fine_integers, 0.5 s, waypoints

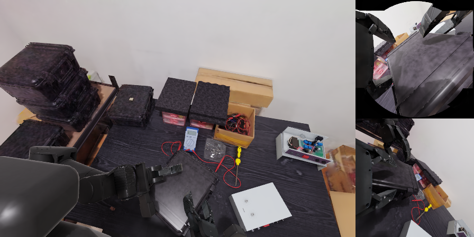R 234 -285 163, 86 30 -41, -4 -76 -64, 80. L 325 -172 165, 54 -49 -69, -9 78 -62, 108. Camera 89 -242 861, 58 13 -81, 21 -98 0
23363,-28510,16322,-21891,5010,-12244,8013,32512,-17180,16478,-3600,24717,-8359,10800

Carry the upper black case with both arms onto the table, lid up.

23183,-27483,13688,-21600,4794,-12134,7518,31137,-18596,13974,-3433,24752,-8820,10800
